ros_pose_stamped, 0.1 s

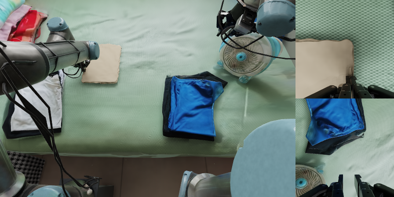R 603 -279 342, 29 11 -95, 35 91 21, 25. L 656 399 30, 0 0 -100, -2 100 0, 4. Camera 79 0 814, 45 2 -89, 2 -100 -1
right_pose: {position: {x: 0.6029, y: -0.2792, z: 0.3417}, orientation: {x: 0.191, y: 0.969, z: 0.084, w: 0.134}}
right_gripper: {position: 0.0247}
left_pose: {position: {x: 0.6560, y: 0.3991, z: 0.0295}, orientation: {x: 0.010, y: -1.000, z: 0.002, w: 0.002}}
left_gripper: {position: 0.0038}

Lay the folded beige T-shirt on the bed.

right_pose: {position: {x: 0.6027, y: -0.2795, z: 0.3420}, orientation: {x: 0.191, y: 0.969, z: 0.084, w: 0.133}}
right_gripper: {position: 0.0255}
left_pose: {position: {x: 0.6558, y: 0.3973, z: 0.0460}, orientation: {x: 0.011, y: -0.999, z: -0.036, w: 0.001}}
left_gripper: {position: 0.0005}
